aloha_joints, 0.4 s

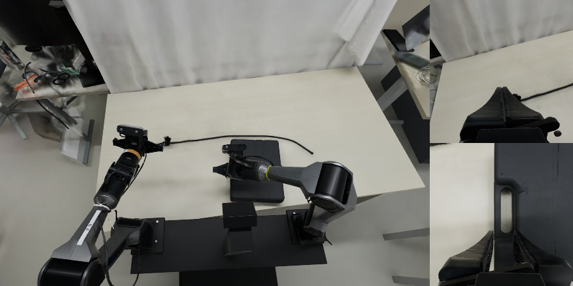R joints 58 98 -56 -22 50 81, 203 -58 114, 31 -6 -95, -9 -100 3, 25. L joints -7 58 -29 23 6 -18, 311 267 247, 86 -7 -50, -14 -98 -10, 0. Camera -102 25 956, 45 -1 -89, -5 -100 -1
[-0.125, 1.017, -0.501, 0.405, 0.107, -0.311, 0.00, 1.006, 1.707, -0.985, -0.387, 0.878, 1.413, 0.25]

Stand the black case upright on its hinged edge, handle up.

[0.118, 0.523, -0.332, -0.031, 0.331, 0.031, 0.00, 1.007, 1.698, -0.998, -0.398, 0.880, 1.395, 0.26]
